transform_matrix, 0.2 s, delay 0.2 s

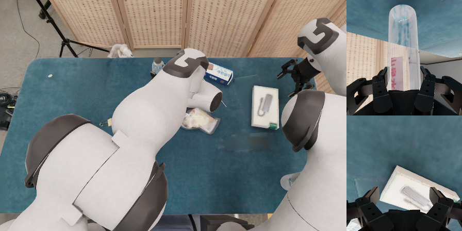R 593 -524 82, -11 32 -94, -95 -31 0, 85. L 650 11 126, 67 60 -45, -66 75 2, 50. Camera 151 -47 873, 37 0 -93, -1 -100 0
right matrix: 0.286 -0.952 -0.107 0.593 -0.897 -0.305 0.320 -0.524 -0.337 0.005 -0.941 0.082; gripper: 0.085
left matrix: -0.347 -0.661 0.666 0.650 -0.286 0.751 0.596 0.011 -0.893 0.017 -0.449 0.126; gripper: 0.050

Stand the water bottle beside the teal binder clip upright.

left matrix: -0.339 -0.642 0.688 0.653 -0.285 0.767 0.575 0.003 -0.897 -0.001 -0.443 0.120; gripper: 0.010
